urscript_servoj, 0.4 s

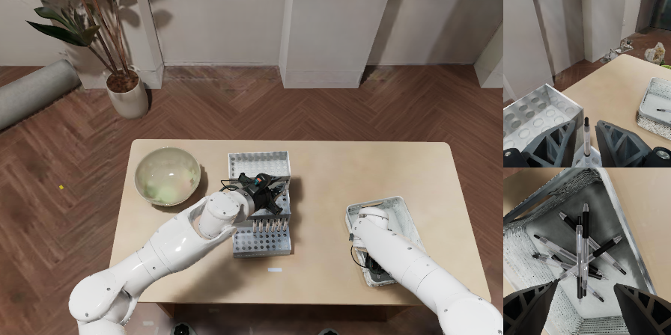R joints 15 -43 -40 -85 -27 -32 61, 498 -359 111, 17 -35 -92, 24 92 -30, 55. L joints 19 -58 -18 -88 -77 35 10, 606 -41 281, 64 -59 -48, -69 -73 -3, 16. Camera 68 8 1300, 50 2 -87, 6 -100 0
servoj([0.2617, -0.7508, -0.6955, -1.4874, -0.4706, -0.5613, 1.0697]) # right
rq_move(90) # right
servoj([0.3361, -1.0106, -0.3208, -1.5312, -1.3362, 0.6036, 0.1775]) # left
rq_move(206) # left

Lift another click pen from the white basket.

servoj([0.1412, -0.7985, -0.7132, -1.3445, -0.5605, -0.5572, 0.9315]) # right
rq_move(210) # right
rq_move(207) # left
